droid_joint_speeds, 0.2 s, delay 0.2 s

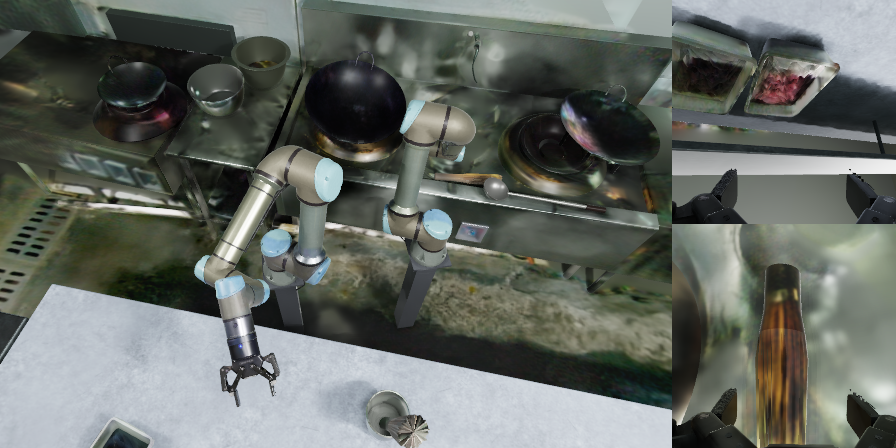R joints 65 -69 126 -176 -94 -172, 576 -438 64, 42 -26 -87, -54 -84 -1, 88. L joints 232 -102 124 -167 -50 -21, -581 373 399, -88 -13 -46, 11 -99 7, 87. Camera -848 204 1561, 56 -8 -83, -14 -99 0

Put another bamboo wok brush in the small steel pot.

[0.03, 0.59, -0.32, -0.22, -0.03, 0.02, 0.00, 0.00, 0.00, 0.00, 0.00, 0.00, 0.00, 0.00]
